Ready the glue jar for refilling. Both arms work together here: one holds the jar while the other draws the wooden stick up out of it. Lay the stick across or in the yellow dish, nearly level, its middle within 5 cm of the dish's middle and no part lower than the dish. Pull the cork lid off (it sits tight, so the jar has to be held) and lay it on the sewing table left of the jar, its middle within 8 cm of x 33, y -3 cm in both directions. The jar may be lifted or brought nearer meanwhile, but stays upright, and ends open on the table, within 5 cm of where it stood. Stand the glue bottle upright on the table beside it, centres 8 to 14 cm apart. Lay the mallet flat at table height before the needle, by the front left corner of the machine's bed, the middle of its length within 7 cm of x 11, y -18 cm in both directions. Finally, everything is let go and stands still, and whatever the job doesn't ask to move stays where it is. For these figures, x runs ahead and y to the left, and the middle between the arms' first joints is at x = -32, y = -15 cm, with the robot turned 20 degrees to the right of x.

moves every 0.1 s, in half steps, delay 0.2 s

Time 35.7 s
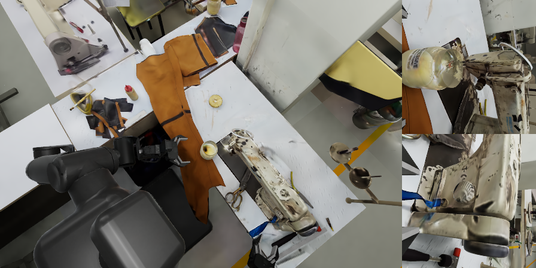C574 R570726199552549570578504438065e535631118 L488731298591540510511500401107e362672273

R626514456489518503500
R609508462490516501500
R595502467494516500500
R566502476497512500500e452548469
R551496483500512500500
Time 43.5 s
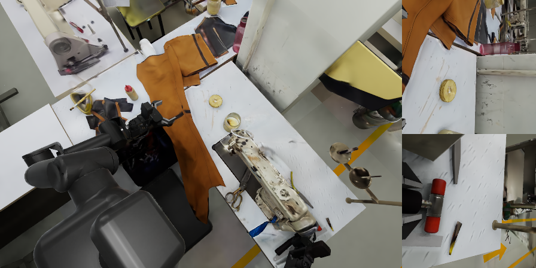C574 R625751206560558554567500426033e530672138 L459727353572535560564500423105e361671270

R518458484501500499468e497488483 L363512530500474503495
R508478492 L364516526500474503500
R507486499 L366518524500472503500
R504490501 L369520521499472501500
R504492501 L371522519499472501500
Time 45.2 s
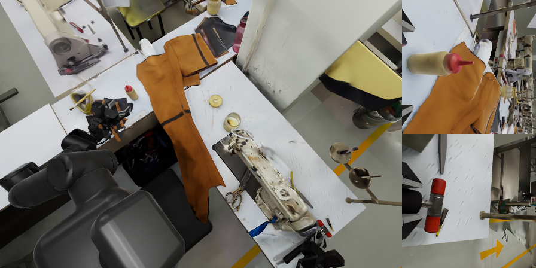C574 R629741202561558555567501426033e530667132 L396736364537538585592500460085e357663255

R433494451 L517518557
R409494435 L523522565
R392494424 L526524565
R378498424e455418432 L527522561
R370502429496494504490e449426444 L527520555
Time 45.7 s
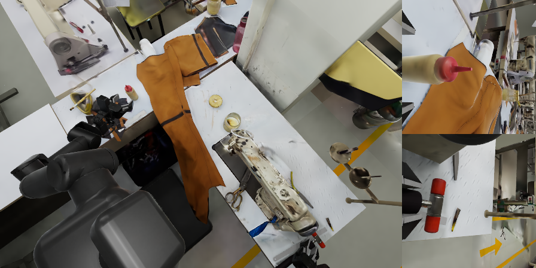C574 R615736191562556555566501425033e524656119 L398741376537538585592500460081e360669263

R367500463497488503490 L521516541
R367502495496484501490 L517510528
R377502544497480503490 L510504513500500500460
R388504572499476504490 L507500504500500500460
R398500596501472501490e496514501 L503500500501500501460
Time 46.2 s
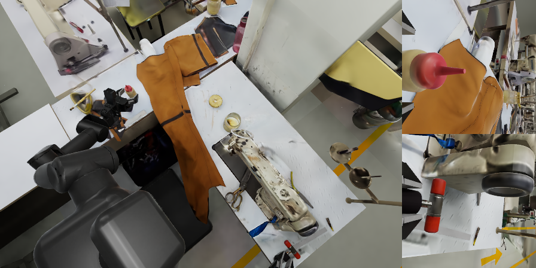C574 R584734184557557560573499432033e514641108 L402745386537538585592500460076e365675272

R404504599500472503490e497528506 L503500500501502501460
R411500606501474501490 L503498503501500499460
R414496609503472500490 L503500503500500500460
R411498609501472501490 L503490500500500500460
R411498609501472501490 L500480500
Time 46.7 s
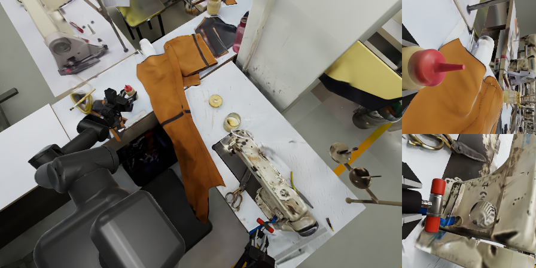C574 R560735208540558571587499451033e514646109 L403745386537538585592500460046e365675272

R411494612503472500490e479576527 L499460501
R411494612503472500490e475584534 L499446504
R414494615504474501490 L499440504
R415494616504474501490 L497442503
R420496620504476501490 L497456503
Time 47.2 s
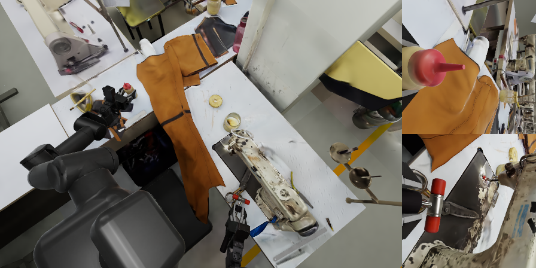C574 R537735234521559578597499475033e512662117 L403738386537538585592500460046e361671271

R424496625503478500490 L497470503
R432498627501478501490 L497484503
R438500630501480501490 L499490504
R448502634503482500490e490570620 L500494503
R449504636503484500490e487558626 L500494503
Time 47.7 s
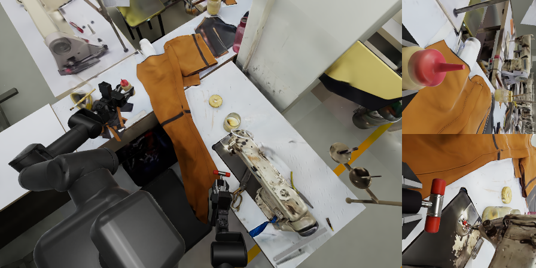C574 R519736264504559581600500495033e511682137 L403731386537538585592500460046e358667270

R461508636501488501490 L500496503
R466510636501488501490 L499496504
R475510636501490499490 L497496503
R478512633501492499490 L499496501
R480510613501492499490
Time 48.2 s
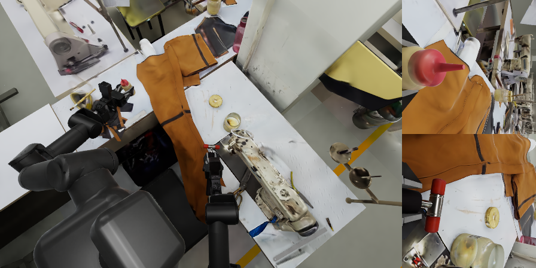C574 R509739297495558581600500506033e510694168 L403730386537538585592500460046e358667270

R483508593500494500490
R489506565
R489500545
R493502521e517488523
R492498508e518492510
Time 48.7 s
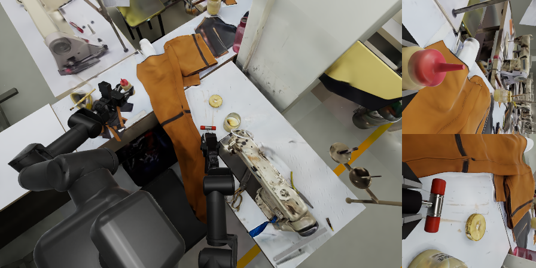C574 R507742321492558581600500510033e509694192 L403730386537538585592500460046e358666270

hold
R494500503
R493500501
R493500501
R494498503
R496498501
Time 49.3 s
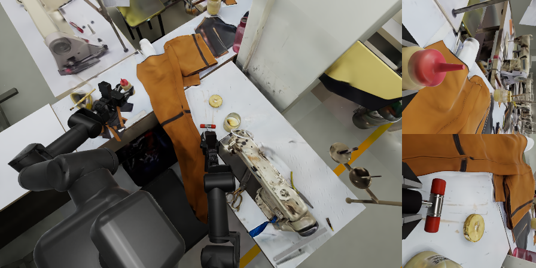C574 R506742322492558581600500510033e511692194 L403730386537538585592500460046e358666270

hold
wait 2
R500510500 L514500494500502500490
R500520500 L527500490
R499530499 L555502479500506500490
R499534499e511494506 L578502470499510499490
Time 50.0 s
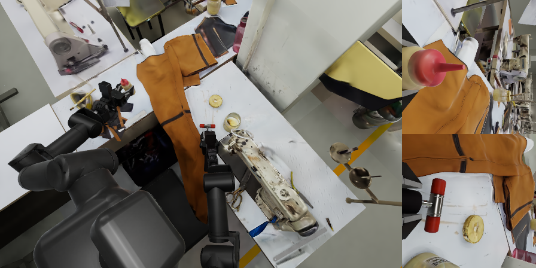C574 R506743323492557581599500510033e511692195 L404729386537537585592501460046e358667270

R499536499e516492507 L606500462499514499490
R504536499 L622498457499514499490
R504530499 L633498455499516499490
R500524500 L636498455499516499490
R500514500500498500530 L637498456500516497490e530536516
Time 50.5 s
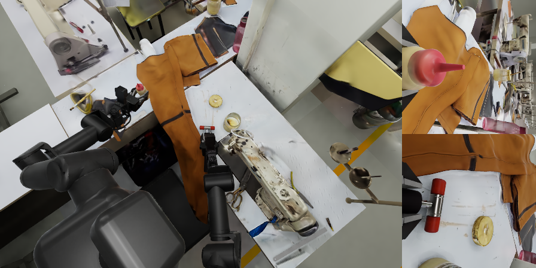C574 R506750322491557581599500510033e512692196 L424729379543538582588501453046e359668270

R500510497500498500530e517492503 L639498455501516499490e537540517
R503508494497500500526e520492503 L637500456500514497490
R507510493497500497509 L637500456499516499490
R504494487 L637498459499516499490
R503484480 L639498457500516497490
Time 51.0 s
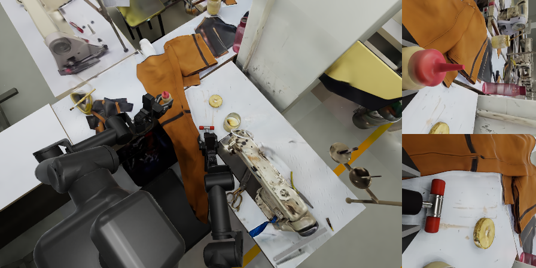C574 R505752323490557582599500511061e514691196 L460730367554538575581501441046e368677276

R504460465 L640500459500516497490
R503442449e540496443 L639502460501516499490
R500436424e542494421 L636502460501516499490
R494436407 L634504462499514499490e589544513
R490446411 L613512469499512499490e583536504
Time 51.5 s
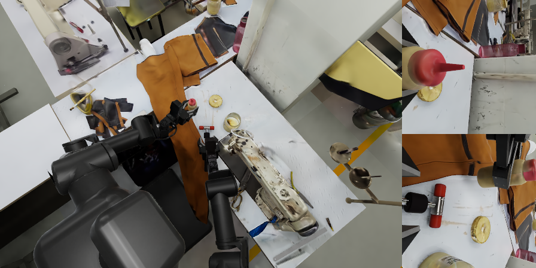C574 R505742315491557582599500511061e519691187 L493730357563538567573501431046e383687283

R491456424 L598518473500510497490
R494472446 L562540483500506500490
R497484463 L538552487
R500494480 L516550493
R501502490 L508538494
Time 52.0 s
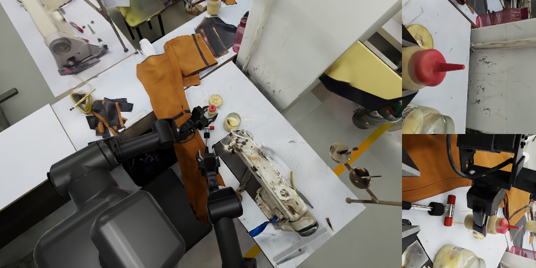C574 R504730297491557582599499511061e524689170 L515736351569537562567500426046e400695285

R501506496 L506516497
R500506497 L506504497
R500504497 L506500497
R500504497 L506500497
R500504497 L506500494
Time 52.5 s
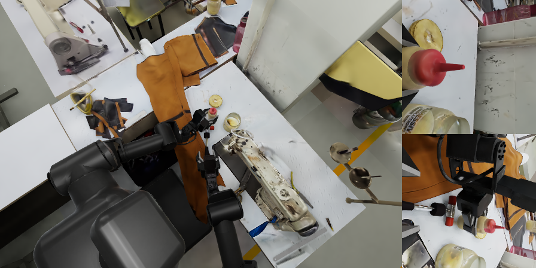C574 R504730295491557582599500511061e524688168 L516743351569538562567500426046e403696284

L506500494
L503500497
hold
hold
hold
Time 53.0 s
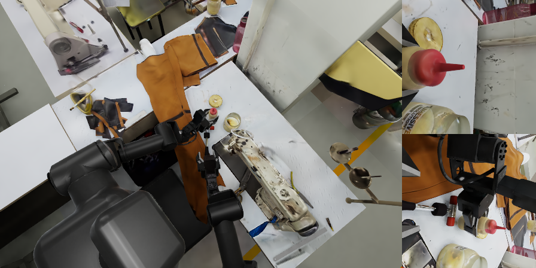C574 R504730295491557582599500511061e524688168 L516743350569538562567500426046e403696284

L500500500500502500530
L500500500500502500530
L499500501500500500526
L500502500500500500510
hold
hold
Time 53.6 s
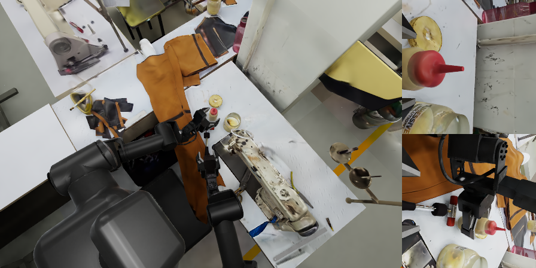C574 R504730295491557582599500511061e524688168 L517742350569537561566500425074e403696284

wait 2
L492496492
L482490484
L462482470
L450474462
L441460452
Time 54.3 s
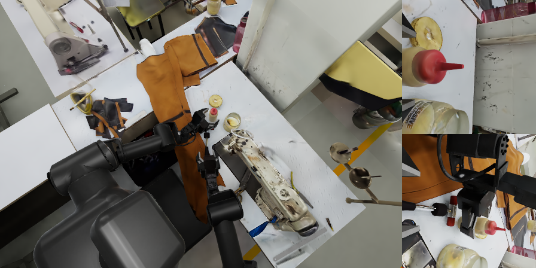C574 R504730295491557582599500511061e524688168 L515741348570537561566500425075e400695283

L435446446
L442444453
L453452462
L467466476
L479478484
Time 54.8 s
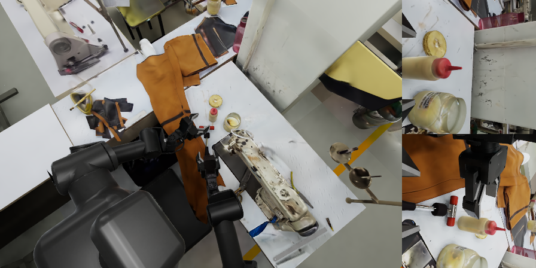C574 R504730295491557582599500511061e524688168 L501729336570537561566500425075e384689278

L489490494
L494496500
L496500501
hold
hold
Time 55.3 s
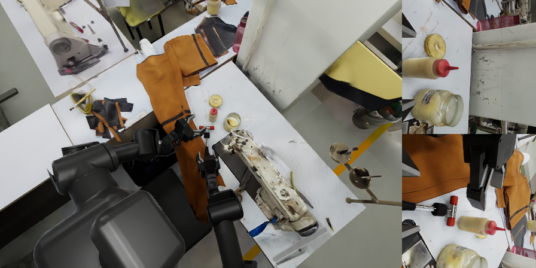C574 R504730295491557582599500511061e524688168 L498725333570537561566500425075e379686277

hold
hold
hold
hold
hold
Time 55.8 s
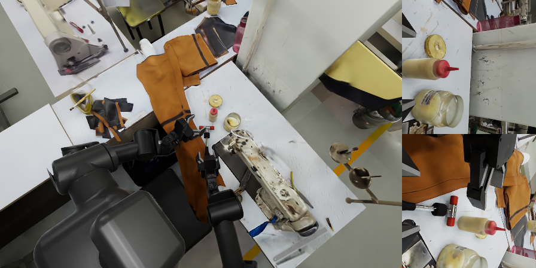C574 R504730295491557582599500511061e524688168 L498725333570537561566500425075e378686277

hold
hold
hold
hold
hold
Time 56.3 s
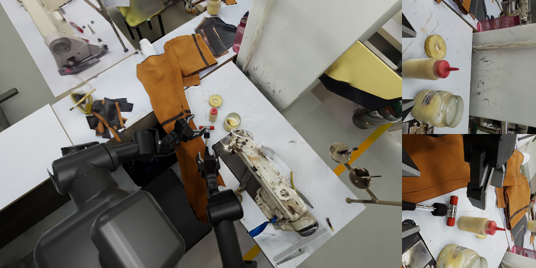C574 R504730295491557582599500511061e524688168 L498725333570537561566500425075e378686277

done
